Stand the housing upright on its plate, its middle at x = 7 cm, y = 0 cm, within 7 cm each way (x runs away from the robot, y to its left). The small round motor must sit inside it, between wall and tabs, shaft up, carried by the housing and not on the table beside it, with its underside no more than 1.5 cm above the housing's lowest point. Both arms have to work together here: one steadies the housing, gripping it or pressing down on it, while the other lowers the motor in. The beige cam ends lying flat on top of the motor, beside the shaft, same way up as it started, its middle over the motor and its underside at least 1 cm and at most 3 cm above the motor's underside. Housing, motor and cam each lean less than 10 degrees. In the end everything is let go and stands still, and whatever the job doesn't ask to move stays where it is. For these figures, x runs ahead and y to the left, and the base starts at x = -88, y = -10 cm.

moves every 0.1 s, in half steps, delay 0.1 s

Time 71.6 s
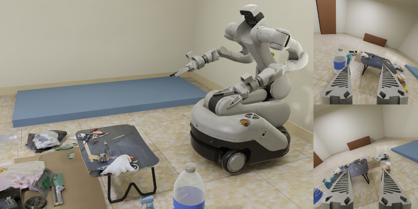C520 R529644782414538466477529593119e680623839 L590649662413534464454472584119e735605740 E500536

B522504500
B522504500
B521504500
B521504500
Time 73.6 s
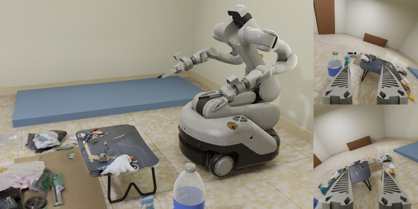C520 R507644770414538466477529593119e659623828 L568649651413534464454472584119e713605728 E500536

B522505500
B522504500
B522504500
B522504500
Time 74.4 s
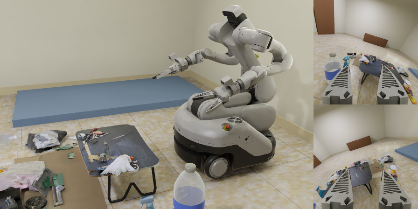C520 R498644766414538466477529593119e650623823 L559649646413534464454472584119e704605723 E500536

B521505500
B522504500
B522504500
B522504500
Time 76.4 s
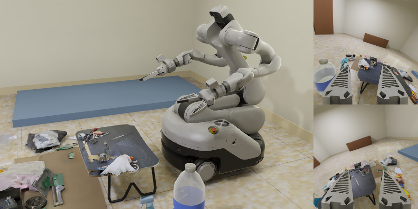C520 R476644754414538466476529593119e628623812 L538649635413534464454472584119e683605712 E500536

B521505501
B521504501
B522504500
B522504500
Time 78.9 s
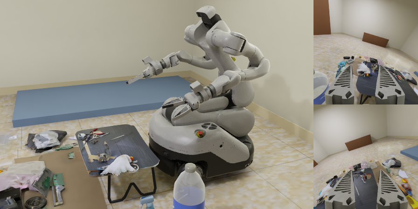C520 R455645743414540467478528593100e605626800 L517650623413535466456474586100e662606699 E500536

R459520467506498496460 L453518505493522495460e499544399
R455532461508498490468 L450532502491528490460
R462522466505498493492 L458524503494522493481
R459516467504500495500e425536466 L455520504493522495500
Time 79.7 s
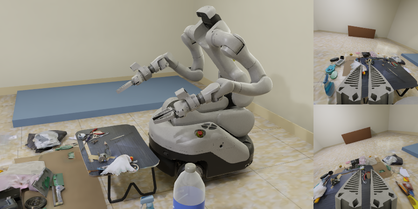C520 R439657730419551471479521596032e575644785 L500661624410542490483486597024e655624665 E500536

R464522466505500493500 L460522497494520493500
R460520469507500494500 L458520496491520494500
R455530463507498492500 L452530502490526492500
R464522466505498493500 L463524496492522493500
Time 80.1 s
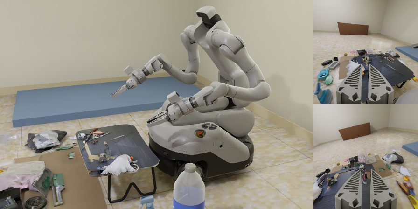C520 R431664723423558474481518597032e562647775 L491667625412548505500491600024e646626648 E500536

R462522470507500494500 L461522495492522493500
R458532460507498492500 L453530499491526490500
R463522468507498494500e456492448 L460520493492520493500
R462522470507500494500e455488446 L459518488491520494500
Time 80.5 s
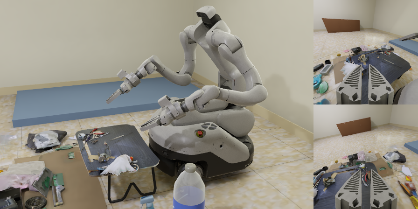C520 R423670717426563477481514597032e551646767 L483673626417553517516495599024e635625632 E500536

R459532458506500490500 L452528496490526492500
R466524467506500491500 L459516490491520494500
R461520467507498494500 L456512485491520494500
R457530462509498493500 L451524494490526492500
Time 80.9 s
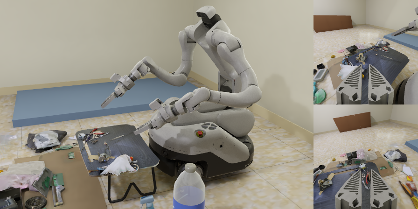C520 R417674712429567479482512598032e544644758 L476678626422558525529498596024e625622622 E500536

R463522468507500494500 L456512485489518496500
R460518469505500493500 L452508481491518496500
R452528464507500492500 L449524493492526493500
R461518467506500496500e460472459 L454508482491518496500
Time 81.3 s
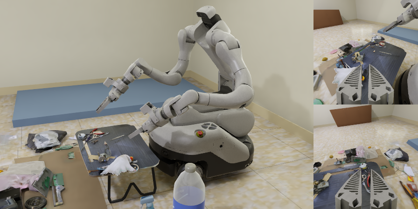C520 R410681706433572482482507598032e535641753 L469684627431564534544499590024e611618613 E500536

R459516467504500495500e461468457 L449502478490518498500
R458530460506500490500 L447520492490526494500
R462520470505500493500 L452506485493520497500
R459518469504500495500 L443502486493518497500
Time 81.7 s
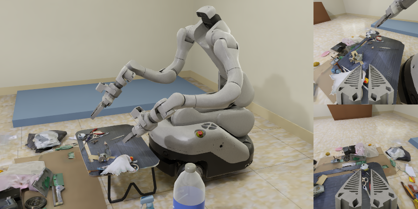C520 R402688699438577486482503598032e524634744 L461691626442570542560502580024e591613608 E500536

R458530470506500496500 L445524498491522494500
R461522474504500495500 L443512497494520498500
R470518484 L454508501497510501500
R475516492 L467514508497504501500
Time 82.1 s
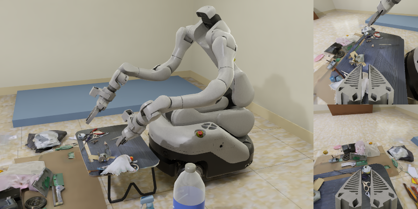C520 R395694694441580488482501598032e517628740 L452696626451574546570502572024e575610608 E500536

R482516497 L478520513e466488504
R484514498 L482516508500502500500e470484501
R486510499 L483508495
R489508500 L483506500499502502500
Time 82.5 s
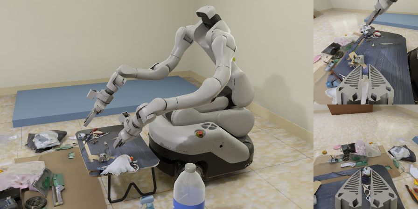C520 R393697693441580488482501598032e514626740 L449700628452575546571502570024e569609609 E500536

R491506501 L487508506
R492506499 L490508503
R492504499 L492508503
R492504499 L492508503
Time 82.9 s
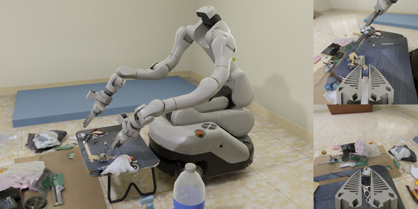C520 R391699693441580488482501598032e513625740 L447702629452574547572502570024e565608610 E500536

R492504499 L492508503
R494502500 L494506500498502499500e486488499
R494500500 L496502499e488486497
R496498500 L492492493
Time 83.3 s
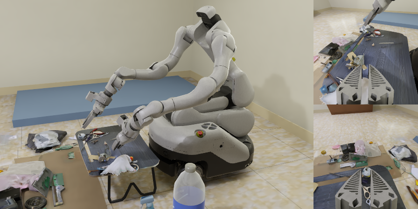C520 R391700693441580488482501598032e512624740 L447704630454575547573502569024e564608611 E500536

R496498500 L495494496
L496498499
R497498501 L496498499
R498498499
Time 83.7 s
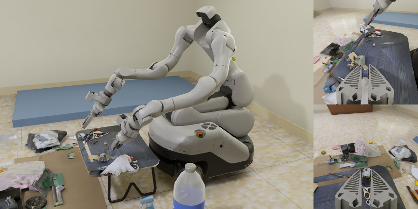C520 R390700693441580488482501598032e512624740 L446704629453575547573502569024e563607610 E500536

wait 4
R488522497 L490518509
R478538496502500501500 L483532517500498500500
R480528501 L483526515
R483520500 L487522512
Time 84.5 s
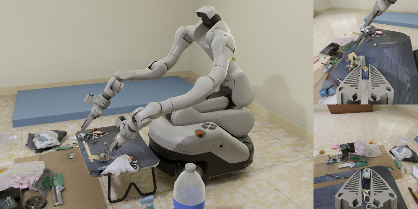C520 R388704692441580489482500598032e510622739 L444707631453575546572502569024e560608612 E500536

R484522498 L488522508
R483522500 L489520511
R486516499 L490516509500498500500
R490510498 L493512506
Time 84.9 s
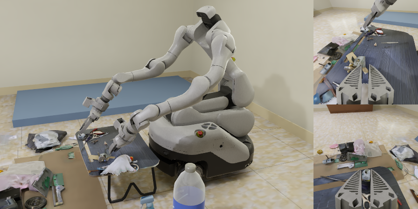C520 R385709692440580489482500598032e507619737 L442711633452575546572502570024e556608615 E500536

R493508497 L497512503
R493508497 L497512503
R493508497 L495510502
R493506495 L494508504
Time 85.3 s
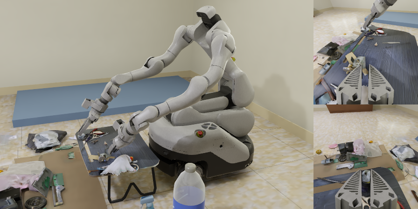C520 R383711692440580489482500598032e505616736 L441713634452575546571502570024e554608616 E500536

R493506495 L494508504
R495504496 L497508503
R496500499 L500506500
L501504498
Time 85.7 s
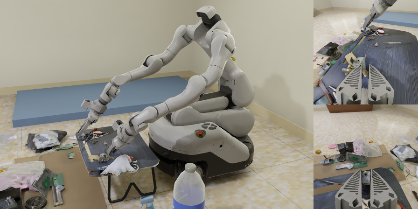C520 R382712692440580489482500598032e503613735 L440714635452574546571502570024e552608618 E500536

L501504498
hold
hold
hold
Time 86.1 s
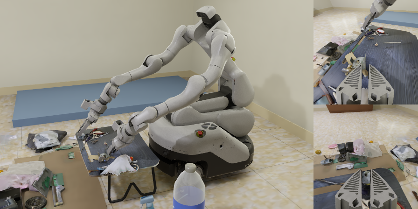C520 R382712691440580489482500598032e503612734 L440714635452575546571502570024e552608618 E500536

hold
R501502498501500498468 L503500499500500500476
R501502498501500498468 L500500500500500500476
R499496497500500500486 L501502498500500500494
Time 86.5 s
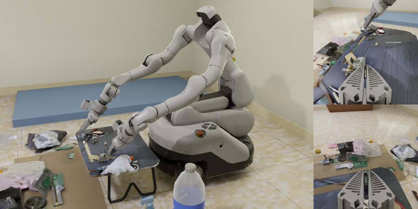C520 R382712691441580490482500598012e503611734 L439714635452575546571503570004e552608618 E500536

R500500500500500500491
R505506504503500499491
R505506504503500499491
hold
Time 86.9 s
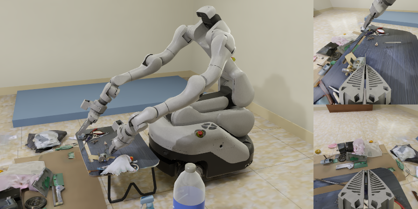C520 R382712691441580490482499598010e503611734 L439714635452574546571503570002e552608618 E500536

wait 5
R500476500 L506494507
R500450500 L509488514
R528452494498492499491 L515482521500504500499
R553464491498486499491 L519478527502506501499
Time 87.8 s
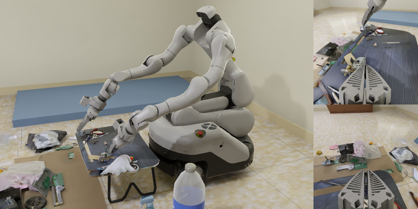C520 R382704690440579489481499598010e505615736 L441713637453575546572503569002e555609616 E500536

R548488498499490497491 L516484519
R553502495499488497491 L522488521503510499499
R566502490499482497491 L528484528503516499499
R573506488501480498491 L527478530502516501499
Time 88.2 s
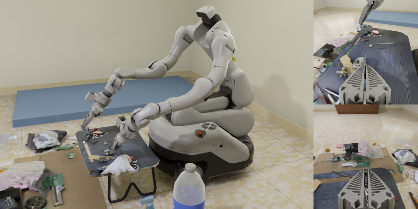C520 R391699688441579483472499596010e512625742 L445710641456575549576502565002e560610614 E500536

R575506489501480498491 L528484533504516501499
R579504486501480498491 L533496537504518500499
R574506486501480498491 L530498538504518500499
R574506486499480497491 L530498538502516501499
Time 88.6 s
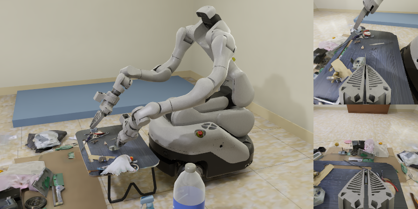C520 R404699685444579477460498592010e518632747 L450709646461574554582501557002e561610613 E500536

R576504487499480497491 L532500539502516501499
R574504488501480498491e517524550 L534504539503518499499e500492496
R574502486501480498491e512520552 L528508533502514501499e493490495
R567500494502482501491 L516500524501510503499
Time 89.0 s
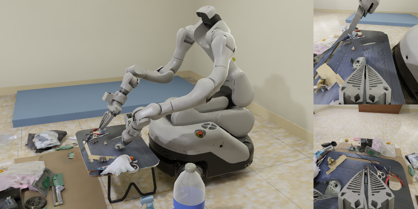C520 R420698680449580467446500584010e524638756 L458710654469574560588499547002e561610613 E500536

R566502492502482501491 L515502521501510503499
R571508479501484498491 L510506519504506501499
R568510471499486497491e512508524 L506510513
R564508469499488497491e506506524 L504510512
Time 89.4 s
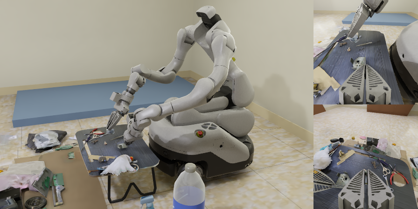C520 R433698677453580462436499577010e527641762 L461712657471574561590499543002e561609613 E500536

R529502486 L502506512
R520504482 L501504509e493490497
R523506475 L502504507e491488496
R524508473e499500502 L493496495
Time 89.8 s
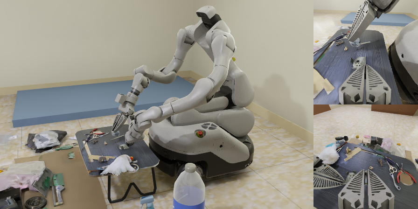C520 R440699673455580461433498574010e528641764 L463714659472573562591498542002e560610613 E500536

R519506480e493498508 L494498500
R507502488 L497498503
R504500489 L498500506
R507502488 L498500506
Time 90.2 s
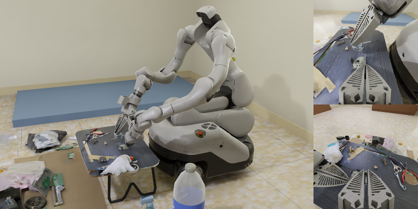C520 R444701669455580461433498574010e528642764 L462714658472573562591499542002e560609613 E500536

R507500488 L498500506
R506500490 L498500506
R506502490e493498506 L500502504
R506504490e491498507 L500502504e492490499
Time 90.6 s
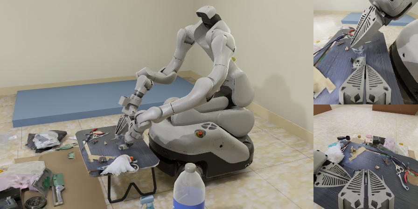C520 R446701667455580461433499574010e529642763 L462715659472573562591499542002e560609613 E500536

L500502504e490490498
L498500495
L500502496
hold
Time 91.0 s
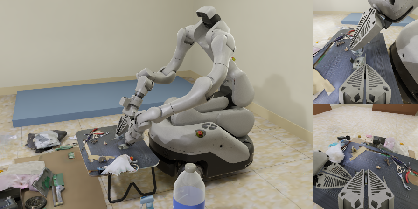C520 R446701666455580461433499574010e528641763 L462715660472573562591499542002e559607613 E500536

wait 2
R503502497
R505502493500498500491
R506504491
R504502491
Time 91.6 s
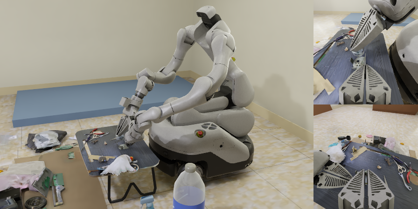C520 R447702665455580460433499574010e528641763 L462715659472573562591499542002e559607613 E500536

R503502493500498500491
R504502491500496500491e489498506
R502504490e488498508
R498502495
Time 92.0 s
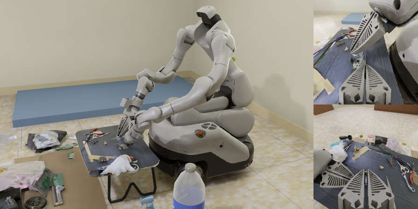C520 R448703663456580459431499573010e527641764 L462715659472573562591499542002e559607613 E500536

R500502496499498502491
R505504493
R503504493500498500491
R501502492
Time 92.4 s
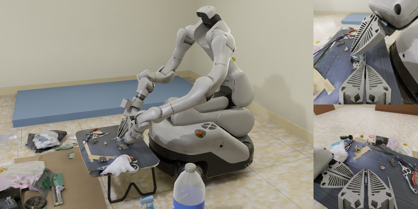C520 R449704662457580459430499572010e526641764 L462715659472573562591499542002e559607613 E500536

R501502492500498500491
R504504491499496502491
R502504490
R500504496
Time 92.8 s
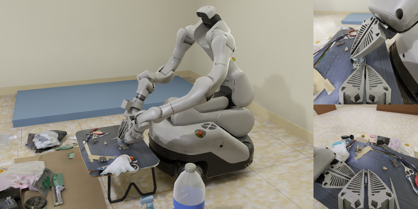C520 R450704661457580458429499571010e526641764 L462715659472573562591499542002e559607613 E500536

R499504497
R502506494500498500491
R503508493e490496504
R500504496
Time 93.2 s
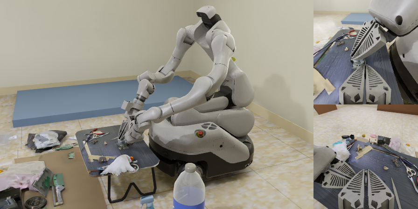C520 R451706660458580457428499570010e526641764 L462715659472573562591499542002e559607613 E500536

R494504500
R498508499
R501508498
R498508499
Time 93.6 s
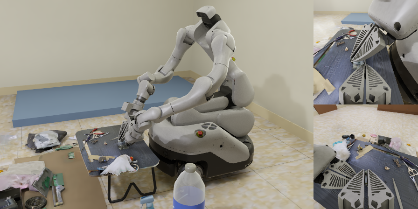C520 R451707659458580457428499570010e525640765 L462715659472573562591499542002e559607613 E500536

R497510501
R497510501
R497510501
R500500500
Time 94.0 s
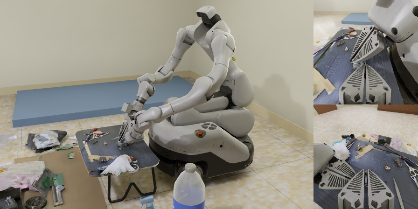C520 R450708659458580457428499570010e525640765 L462715659471573562591499542002e559607613 E500536

R500500500
hold
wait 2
R499504502
R499508504
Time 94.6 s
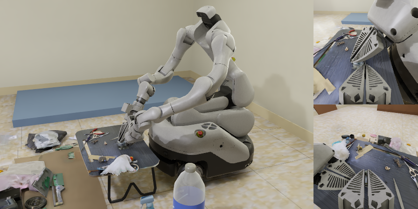C520 R450708659457580457429499570010e525640765 L462715659471573562591499542002e559607613 E500536

R497510503
R500500500
R500500500
hold
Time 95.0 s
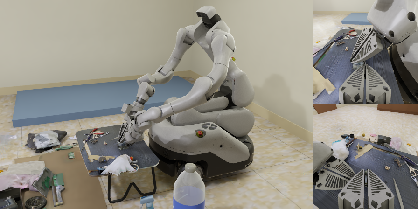C520 R450709659457580458428499570010e525640765 L462715659471573562591499542002e559607613 E500536

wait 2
R498500499
R497500497
R497504497
R496504499
R499504497
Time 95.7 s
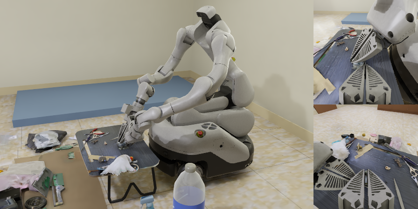C520 R450710659458580458428499570010e525640765 L462715659471573562591499542002e559607613 E500536

R499506497
R498506499
R500506500
R500506500
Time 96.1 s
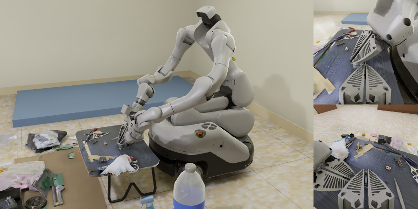C520 R450711659458580457428499570010e525640765 L462715659471573562591499542002e559607613 E500536

R498506499
R498508499
R500508500
R500500500
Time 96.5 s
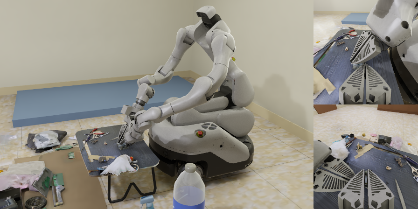C520 R449711658457580457428499570010e525640765 L462715659471573562591499542002e559607613 E500536

hold
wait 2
R500502500500500500514
R500502500500500500513
R500502500500500500511
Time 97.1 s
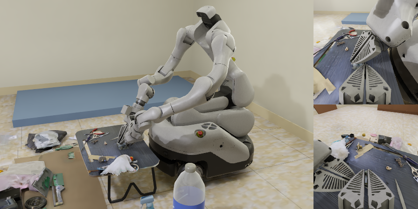C520 R449711658457580457428499570015e525640765 L462715659471573562591499542002e559607613 E500536

hold
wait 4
R503472503
R508442507
R488438525501496496500
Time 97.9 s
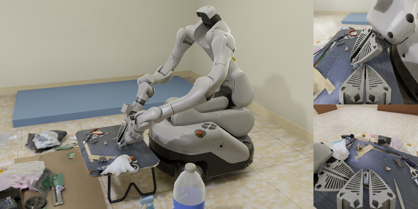C520 R449708659457580457429499570020e524640765 L462715659471573562591499542002e559607613 E500536

R469448541504492495500
R443470551506492496500
R438492548506492496500
R438502548508494497500
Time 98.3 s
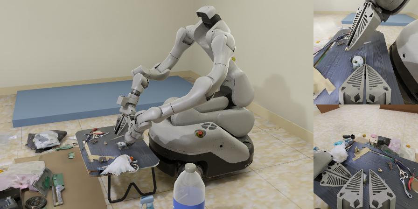C520 R444700665462582457425501566020e517637767 L462715659471573562591499542002e559607613 E500536

R456500536505496498500e446466528
R468510526505496498500e454470529
R460512525
R463510522503500499500
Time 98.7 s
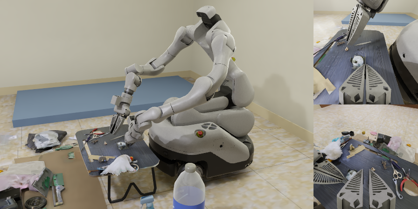C520 R437702672466584458423500563020e508631772 L462715659471573562591499542002e559607613 E500536

R474512518
R478510513502498501500e477482515
R483508510e479482515
R478500511
